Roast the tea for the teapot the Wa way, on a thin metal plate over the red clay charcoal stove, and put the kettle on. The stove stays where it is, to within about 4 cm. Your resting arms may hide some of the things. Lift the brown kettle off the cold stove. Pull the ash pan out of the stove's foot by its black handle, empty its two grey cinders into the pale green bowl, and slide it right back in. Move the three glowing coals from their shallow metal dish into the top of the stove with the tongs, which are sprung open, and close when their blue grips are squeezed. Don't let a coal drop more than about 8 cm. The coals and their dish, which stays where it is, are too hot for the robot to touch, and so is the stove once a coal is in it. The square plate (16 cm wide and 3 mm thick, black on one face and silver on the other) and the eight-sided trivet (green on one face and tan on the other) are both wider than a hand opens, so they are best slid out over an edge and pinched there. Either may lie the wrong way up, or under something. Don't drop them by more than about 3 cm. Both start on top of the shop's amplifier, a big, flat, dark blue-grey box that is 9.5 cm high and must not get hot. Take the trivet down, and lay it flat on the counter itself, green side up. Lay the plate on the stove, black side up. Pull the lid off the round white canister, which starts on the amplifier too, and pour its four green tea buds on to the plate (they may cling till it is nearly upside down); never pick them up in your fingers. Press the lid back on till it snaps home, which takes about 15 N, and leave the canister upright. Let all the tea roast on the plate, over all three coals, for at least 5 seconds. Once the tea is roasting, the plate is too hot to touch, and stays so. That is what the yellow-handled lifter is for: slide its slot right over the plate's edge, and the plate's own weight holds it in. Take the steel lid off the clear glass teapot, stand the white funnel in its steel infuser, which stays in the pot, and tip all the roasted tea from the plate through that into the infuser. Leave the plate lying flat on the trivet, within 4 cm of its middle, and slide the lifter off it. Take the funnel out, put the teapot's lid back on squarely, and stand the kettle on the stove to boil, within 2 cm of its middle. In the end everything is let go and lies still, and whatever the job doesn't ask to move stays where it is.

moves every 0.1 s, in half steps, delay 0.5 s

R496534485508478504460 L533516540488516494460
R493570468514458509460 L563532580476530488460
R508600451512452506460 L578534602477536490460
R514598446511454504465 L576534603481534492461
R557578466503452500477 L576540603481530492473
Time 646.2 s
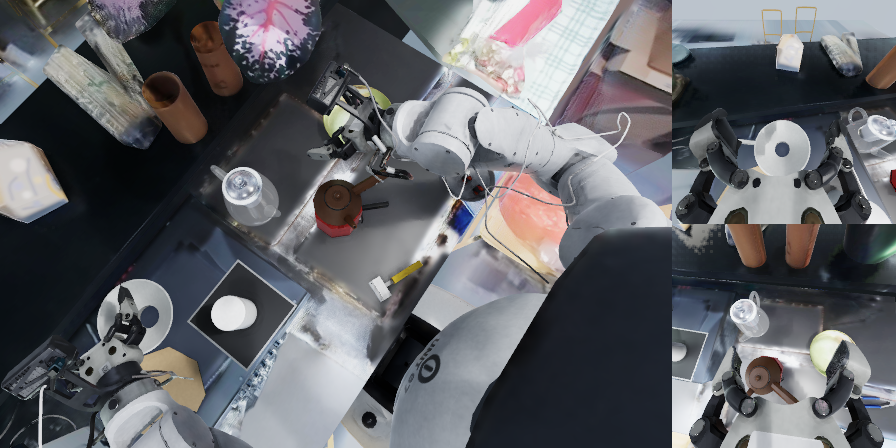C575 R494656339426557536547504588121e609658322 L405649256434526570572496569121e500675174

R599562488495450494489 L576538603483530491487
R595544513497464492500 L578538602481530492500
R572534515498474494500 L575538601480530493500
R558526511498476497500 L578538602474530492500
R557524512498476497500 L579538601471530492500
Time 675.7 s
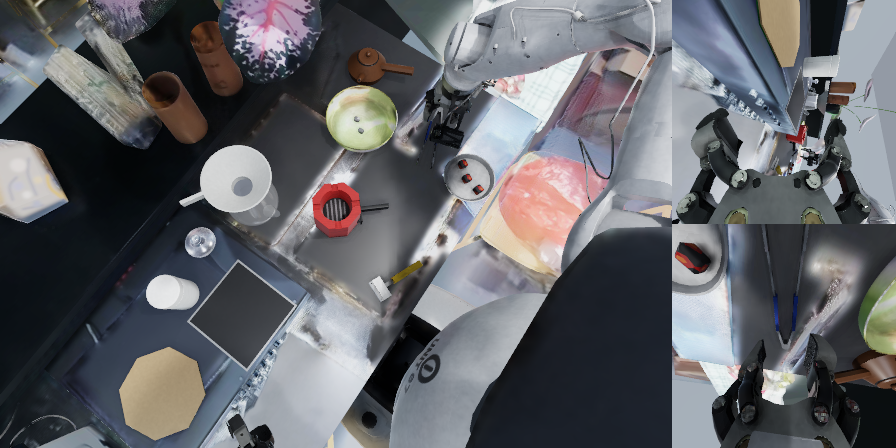C575 R567713376501600500405501532056e603588339 L457692210444539573487409539118e535632109

Re490494500 L458492517495478486500
L467500513493478488500e435538534
L467502510492478486500e403514508
L469516506489484488500
L470528507491486492500
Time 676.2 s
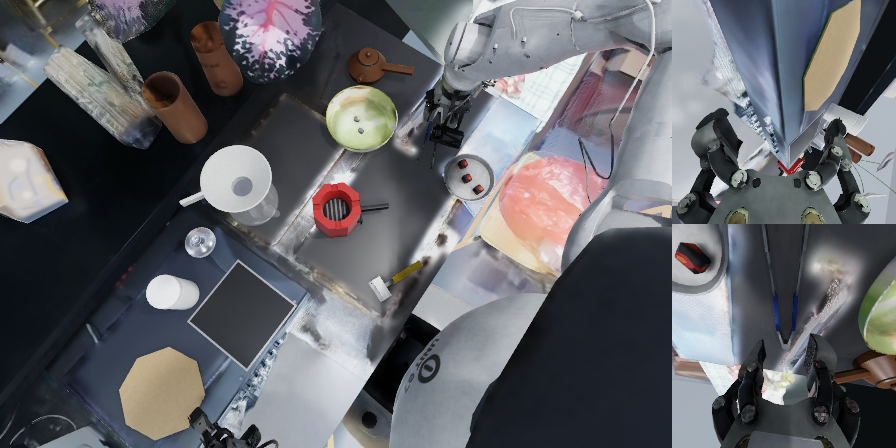C575 R567713376500600500405500532056e602588339 L444698208444570544444429543118e529652120

L488530507497492492500e464504509
L498522507e468484484
L500512500
L503508500
L502502503
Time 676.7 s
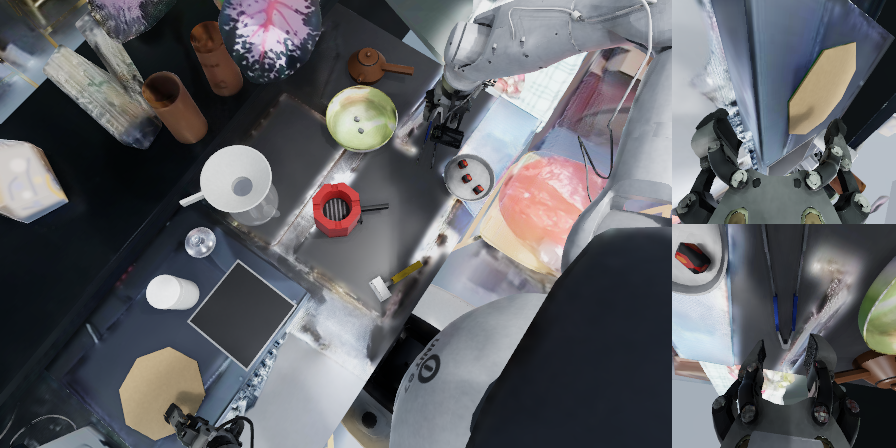C575 R567713376501600500405501532056e601587339 L435701210446580527429439535118e516662129

hold
hold
hold
R500520500 L503512500
R500542500 L501522502
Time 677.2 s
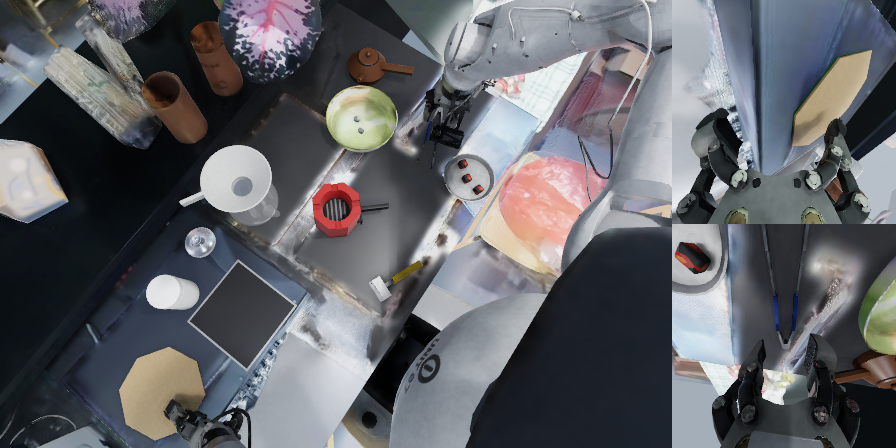C575 R567713376501600500405501532056e601587339 L434704210447581525427441534118e511662129

R500546497498502501500 L502526499e474478479
R500542497 L502524499e465472474
R500528500 L499516496
R502518499 L503512498
R500508500500502500472 L506510495e478480484
R497504500500502500472 L510510493e474472479
R497500500500500500481 L524508479496504498492
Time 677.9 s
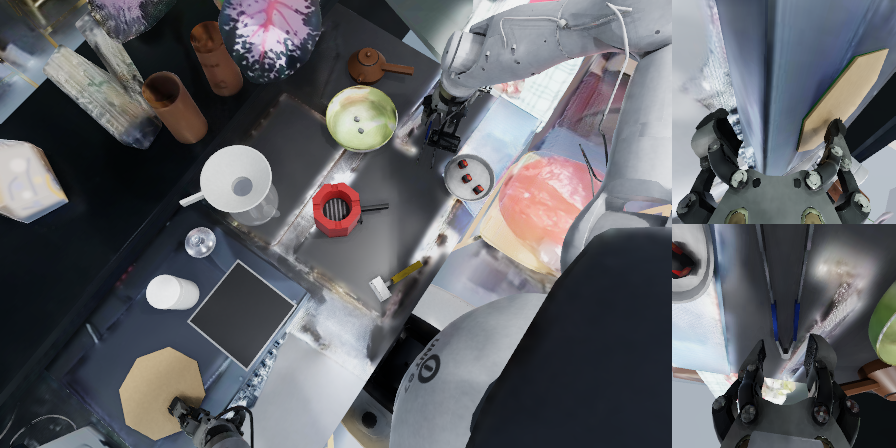C575 R567720377500600500405500532056e600591340 L434708211447581526427441533118e508660127

L538506471498508497492
L546504465498510497487e510442450
L548506461498510497490e510436450
R500490500500500500506 L548508461498512497493
R500480500 L550510460496510495500
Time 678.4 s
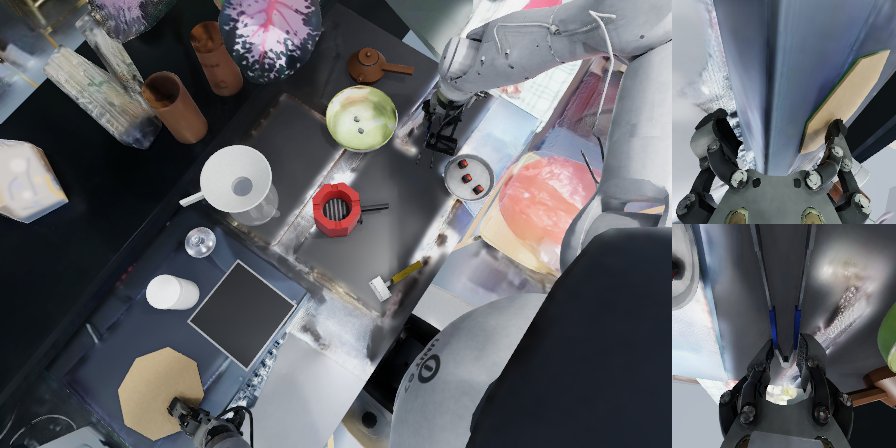C575 R567723377500600499406500533032e598594341 L434708210446580527427440534119e503654122

R508458491500506497500 L547508462495508496500
R517440482499514496500 L542508466498508497500
R539434458501532494500 L532508476498506497500
R561438438506546491500 L523508480496504495500
R579456415510550493500 L518500487
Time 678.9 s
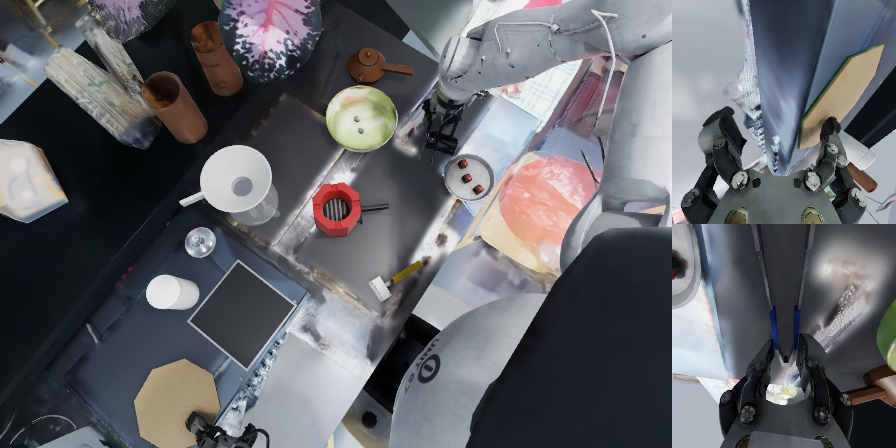C575 R567722377501600500406501533032e600593341 L443707203448579532431439539107e506642112

R587468413514552495500e533424447 L514494489
R586482412514548495500e519436455 L510484493
R580490417515542493500 L506476495e520496497
R553496434509530496500 L502478499e519500498
R533496455502518496500 L500486500
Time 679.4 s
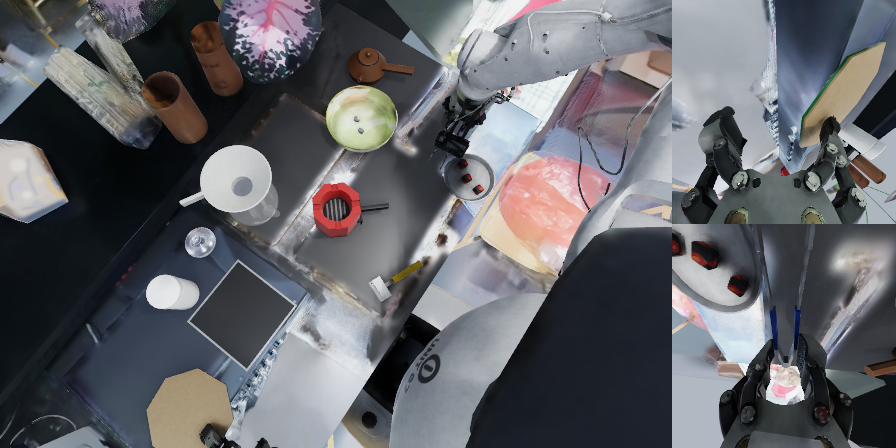C575 R578709367507600501418505557032e609582335 L450707198450580533432440543107e509633107

R512496483502508499500 L499494498
R505498494
hold
hold
hold
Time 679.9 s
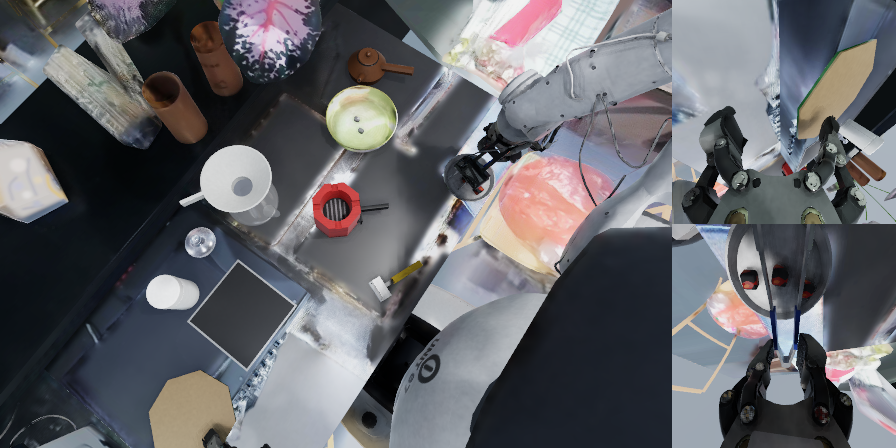C575 R596706349513599509444500583032e614570326 L452703197452581533432442544105e512631106

hold
R507500502504504495500 L498498501505500506500
R516500505506506491500 L500496503510502513500
R533504510509512483500 L501496502519504525500
R549506515513518475500 L498496501528506537500
R532520509508510484500 L506504498532508539460
R511534504502504493500 L503504498533508540460
R503530500 L500506500534508542460e549536515
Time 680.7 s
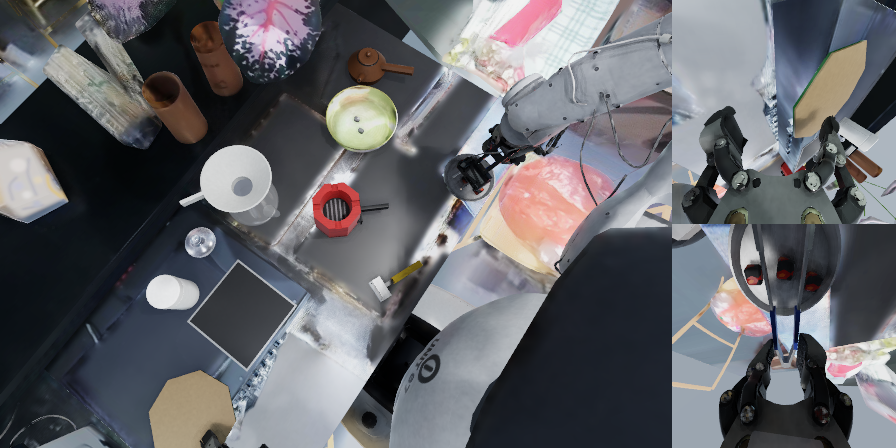C575 R599705348517598511447500585032e614570326 L451702197449578535434438543105e514630106

R500520500 L495504504536508543461e546562528
R500510500500498500490 L489502506534506542473
R500504500 L488500507532504539487
R500502500500500500492 L489502506523504527500
R500502500500500500494 L491504504513502518500
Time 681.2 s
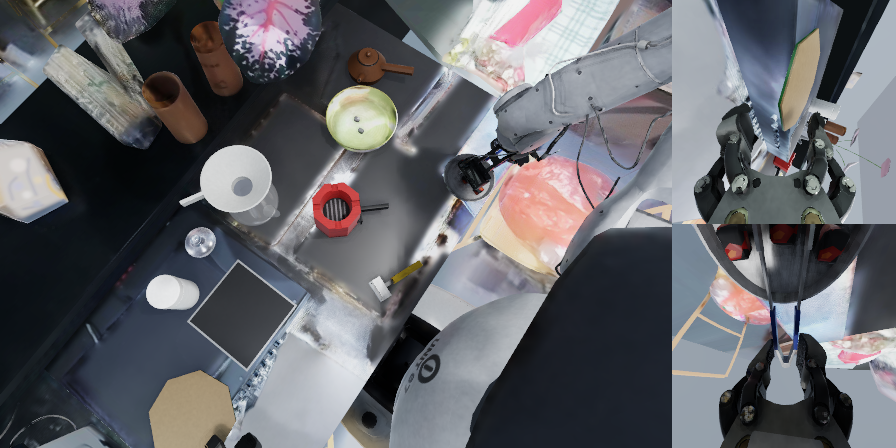C575 R606709350530594515455500589032e613575329 L449698199429541557466409524068e523628105

R500502500500500500494 L495502504506502508465
R500502500500500500494 L500502503502500503465
R500502500500500500504 L501500502501500502478e508504504
L500500500500500500495
L499500498500500500495
